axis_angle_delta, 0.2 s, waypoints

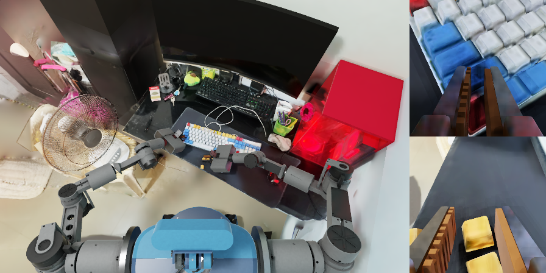R 445 -33 29, 21 80 -56, 94 -31 -10, 21. L 557 80 46, 50 -55 -67, -74 -67 0, 7. Camera 11 -19 1143, 45 -1 -89, 0 -100 1

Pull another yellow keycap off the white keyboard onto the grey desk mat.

right position: -0.1 0.1 1.4; rotation: -0.01 1.00 -0.03 0.6; gripper: 1.9
left position: 0.0 0.0 0.0; rotation: -0.18 0.82 0.55 0.1; gripper: 0.6
